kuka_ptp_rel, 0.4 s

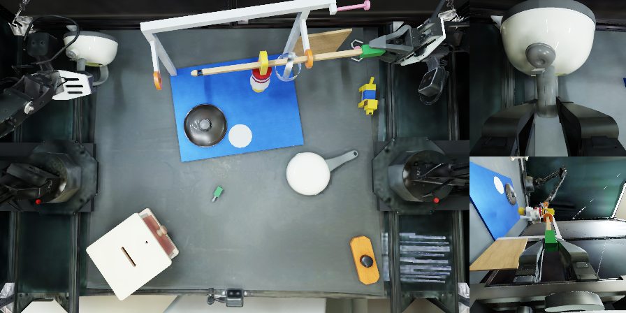R joints -98 8 41 79 101 131, 270 -288 226, -14 99 1, 1 0 100, 20. L joints 68 -29 62 8 24 -30, 251 373 89, 51 -16 -84, -5 -99 16, 19. Camera 3 -10 870, 6 1 -100, 0 -100 -1

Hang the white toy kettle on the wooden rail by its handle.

R: GRIP(7.4)
L: PTP_REL {A1 -2.21, A2 -8.69, A3 -5.99, A4 -1.27, A5 14.83, A6 0.70}
L: GRIP(7.5)
